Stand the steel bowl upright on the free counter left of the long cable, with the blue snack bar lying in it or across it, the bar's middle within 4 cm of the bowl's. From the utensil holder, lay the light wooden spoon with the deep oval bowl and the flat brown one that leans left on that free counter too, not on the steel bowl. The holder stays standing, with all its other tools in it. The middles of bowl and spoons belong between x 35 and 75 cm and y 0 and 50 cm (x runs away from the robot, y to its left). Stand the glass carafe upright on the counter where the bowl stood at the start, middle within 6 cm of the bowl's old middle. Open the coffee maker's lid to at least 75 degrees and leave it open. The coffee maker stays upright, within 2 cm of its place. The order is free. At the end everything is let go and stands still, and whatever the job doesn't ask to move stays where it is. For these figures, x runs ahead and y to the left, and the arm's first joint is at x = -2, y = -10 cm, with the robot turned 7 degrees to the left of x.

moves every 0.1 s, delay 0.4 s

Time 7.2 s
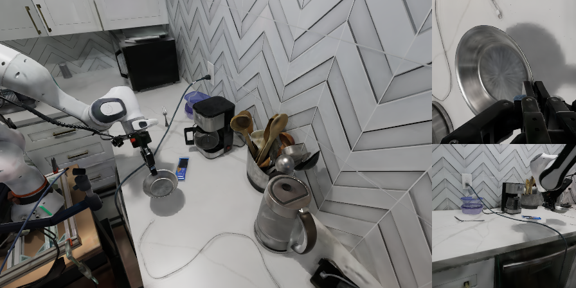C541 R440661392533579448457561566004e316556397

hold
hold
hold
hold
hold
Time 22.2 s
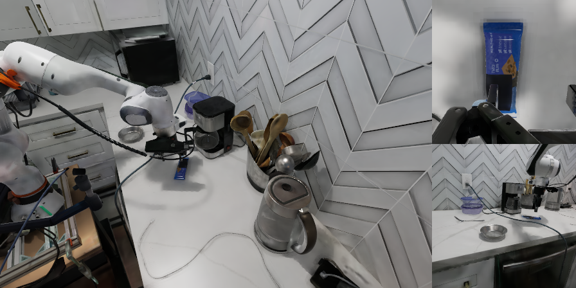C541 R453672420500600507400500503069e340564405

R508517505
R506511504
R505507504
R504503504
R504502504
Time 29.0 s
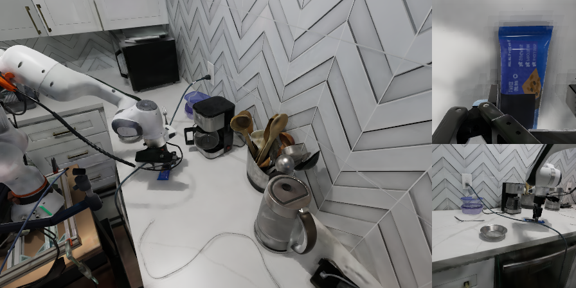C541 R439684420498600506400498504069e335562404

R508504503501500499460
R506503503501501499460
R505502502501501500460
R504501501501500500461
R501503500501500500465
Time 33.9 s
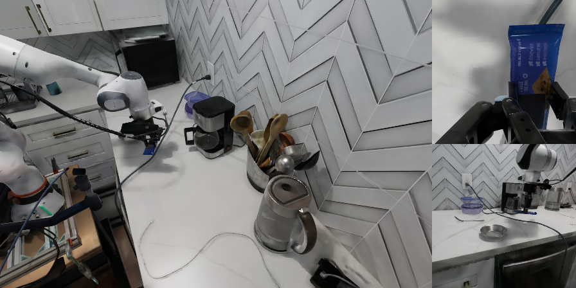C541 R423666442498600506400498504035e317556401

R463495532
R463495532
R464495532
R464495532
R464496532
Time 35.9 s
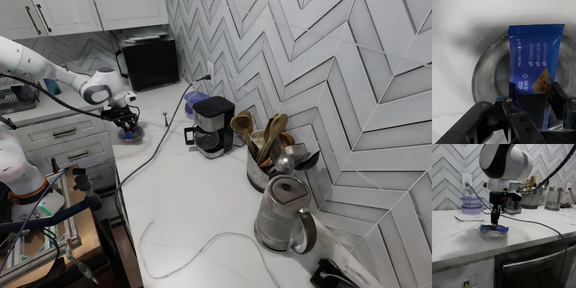C541 R383678482501600505400501504035e308555405

R498504505502500501525
R498504504501500501525
R498504502501500501525
R499503501501500501517
R501500500501500500508
R502497499
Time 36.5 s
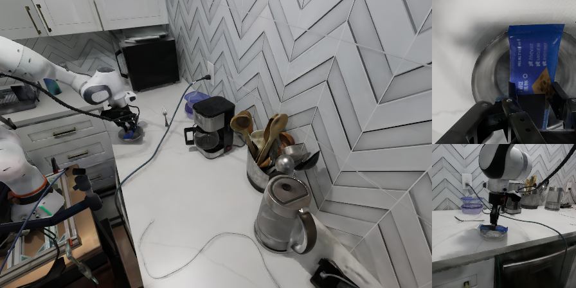C541 R383678483501600506400501504038e308555405

R502495498
R501496498
R501496498
R500496499
R499496499
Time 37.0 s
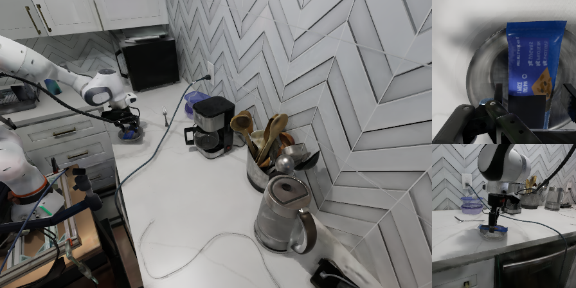C541 R382680484500600507400500505059e309556406

R499497499
R499489498
R498481498
R497466496
R495453495
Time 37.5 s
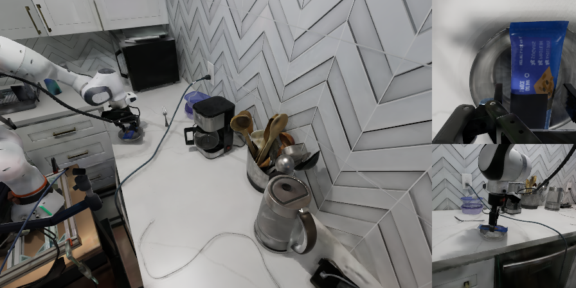C541 R383679484501600507400500505059e308556405

R494439492
R492431489
R489428484
R487429481
R487433480
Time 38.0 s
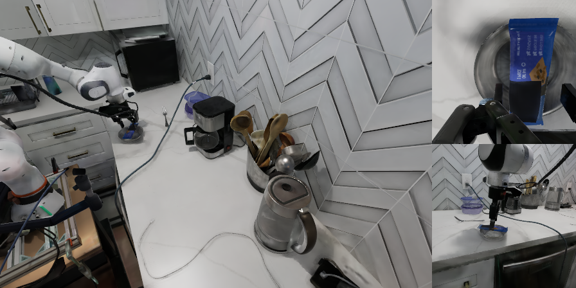C541 R383670484501600508400501504059e303555402

R487437480
R490448482
R493458485
R497474490499501503500
R500487494499501503500
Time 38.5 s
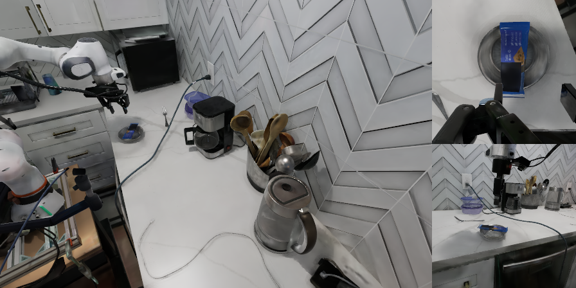C541 R378644479502600508400502504059e291556393

R502496497498501503500
R503500498498501503500
R503500498498501503500
R504500498499501503500
R504499499
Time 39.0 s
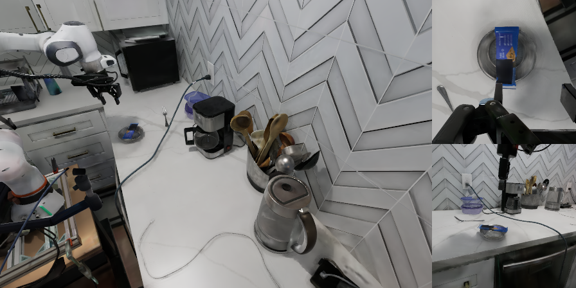C541 R375631475503600508400502504059e285557388

R504500500
R502500501
hold
hold
hold
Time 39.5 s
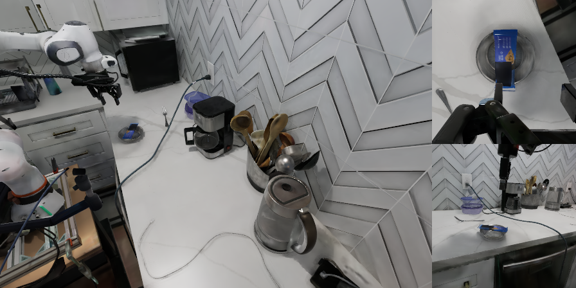C541 R376631474501600507400500505059e285557388

hold
hold
hold
hold
hold
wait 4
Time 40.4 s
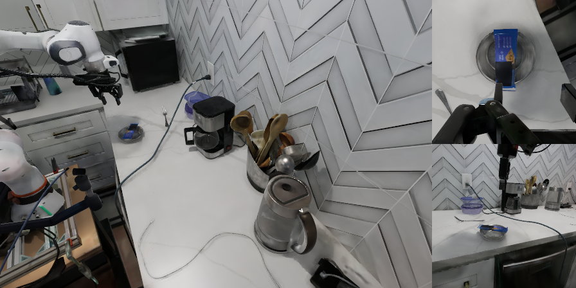C541 R376631475500600507400499505059e287556389

hold
hold
hold
hold
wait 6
R506499503501501500500e502499502
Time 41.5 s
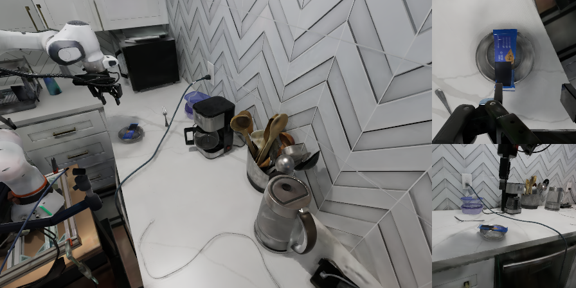C541 R376631475500600507400499505059e287556389

R519495508506503500500e508498507
R542489516514507501500e516496513
R572481521523512501500e527495521
R606473518530517499500e541493529
R638467505533522496500e554494533
R611477501524517497500e547495527
R626474484524521494500e555498525
R644469462526526489500e560501521
R615475467520521490500e548502516
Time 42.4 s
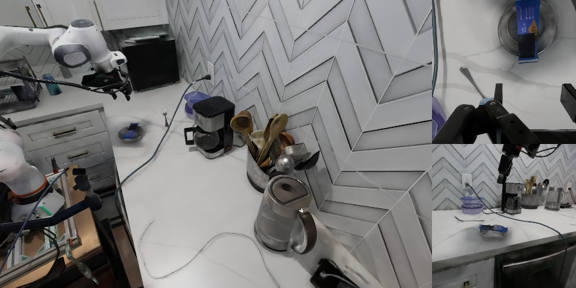C541 R394624478503595530402497518059e291556391

R630475436519525488500e555504513
R591484456512518492500e542504509
R608480427514524488500e549507506
R617480397514530485500e554510502
R593486415511523488500e545509501
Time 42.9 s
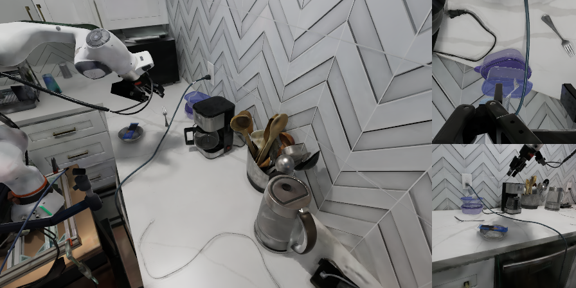C541 R438614466525580555411496546059e306555397

R589491397508525488500e547511499
R580493396507525488500e546512497
R572493397505525488500e543512495
R555498419503519491500e536511495
R537501453501511495500e527509497
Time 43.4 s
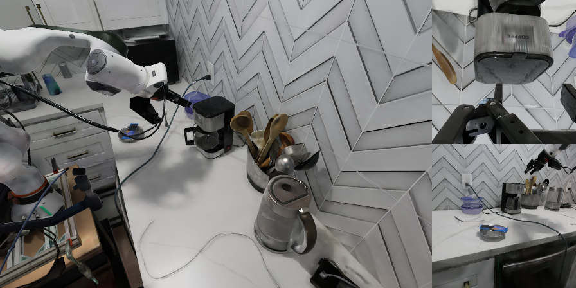C541 R473606434554564555430497571059e319556398

R524501483501505497500
R517500498500502497500
R513500501
R512502499
R511503497
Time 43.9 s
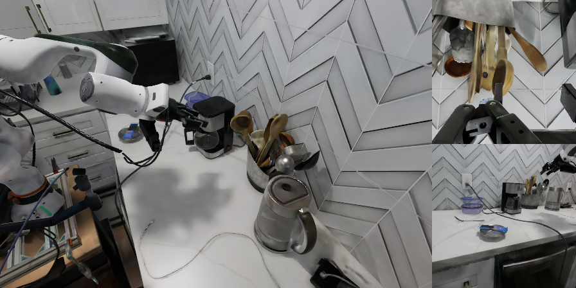C541 R490604402572555543450499586059e328559396

R510504497
R508503497
R505502499
hold
hold
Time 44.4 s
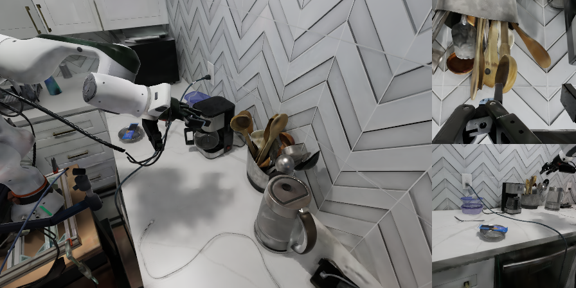C541 R492603403574553542451500587059e330559396

R498498501
R498499500
R497499500
R497500500
R497500500
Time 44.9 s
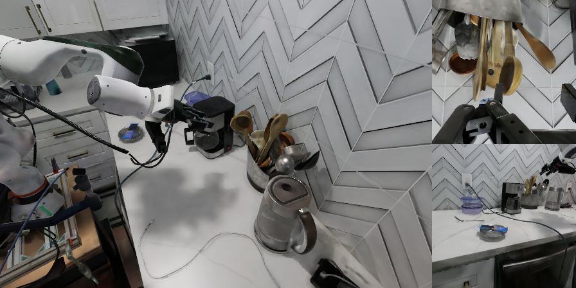C541 R494604402574553542451500587059e332560396

R497500500
R497500500
R497500500
R504508502502500497500
R510517504504500494500
R518529506506501490500
R524540506506501487500
R529546506506502486495
R532547505506502485495
R534544505506502485494
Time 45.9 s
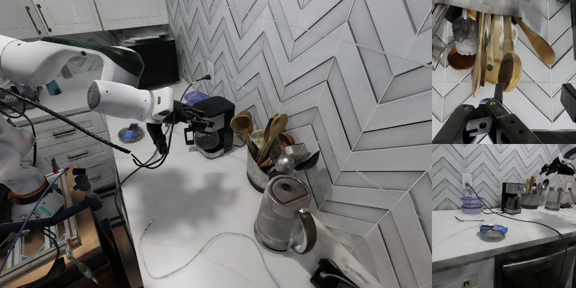C541 R495605403576548544451499587059e333561396

R536539506507501484500
R539534509507500484500
R542531510507500485500
R546526513505500487500
R549522517504499489500
